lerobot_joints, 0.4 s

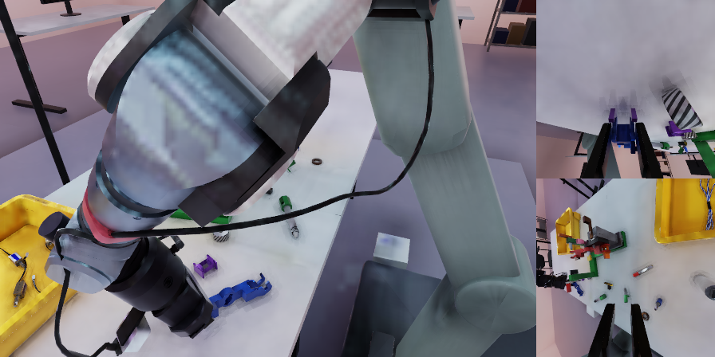R joints -56 -108 75 -119 -144 21 -103, 291 -271 207, 25 56 -79, 0 -82 -58, 17. L joints -21 79 -43 -87 104 56 38, 165 371 29, -24 -37 -90, 83 -55 0, 28. Camera -87 676 538, 33 -77 -54, -92 -39 -1
{"right_j1.pos": -55.9, "right_j2.pos": -107.6, "right_j3.pos": 74.8, "right_j4.pos": -119.4, "right_j5.pos": -143.8, "right_j6.pos": 21.5, "right_j7.pos": -103.2, "right_grip.pos": 38, "left_j1.pos": -20.7, "left_j2.pos": 78.9, "left_j3.pos": -43.4, "left_j4.pos": -86.6, "left_j5.pos": 104.3, "left_j6.pos": 56.5, "left_j7.pos": 37.6, "left_grip.pos": 61}

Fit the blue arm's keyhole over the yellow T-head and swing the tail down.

{"right_j1.pos": -55.9, "right_j2.pos": -107.6, "right_j3.pos": 74.8, "right_j4.pos": -119.4, "right_j5.pos": -143.8, "right_j6.pos": 21.5, "right_j7.pos": -103.2, "right_grip.pos": 37, "left_j1.pos": -18.8, "left_j2.pos": 84.3, "left_j3.pos": -41.5, "left_j4.pos": -92.3, "left_j5.pos": 106.7, "left_j6.pos": 56.2, "left_j7.pos": 35.8, "left_grip.pos": 0}
